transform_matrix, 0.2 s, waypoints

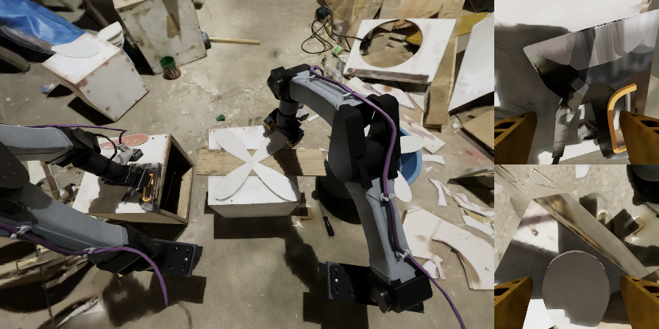R 433 -45 17, -5 3 -100, -65 -76 1, 81. L 208 440 12, -1 -18 -98, -2 -98 18, 78. Camera 59 0 600, 39 11 -92, 12 -99 -6
right matrix: 0.757 -0.651 -0.050 0.433 -0.650 -0.759 0.030 -0.045 -0.057 0.010 -0.998 0.017; gripper: 0.081
left matrix: 1.000 -0.021 -0.015 0.208 -0.023 -0.984 -0.179 0.440 -0.011 0.179 -0.984 0.012; gripper: 0.078

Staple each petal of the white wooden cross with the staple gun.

right matrix: 0.758 -0.651 -0.053 0.433 -0.650 -0.759 0.030 -0.045 -0.060 0.012 -0.998 0.017; gripper: 0.080
left matrix: 1.000 -0.020 -0.010 0.211 -0.021 -0.986 -0.164 0.442 -0.007 0.164 -0.986 0.010
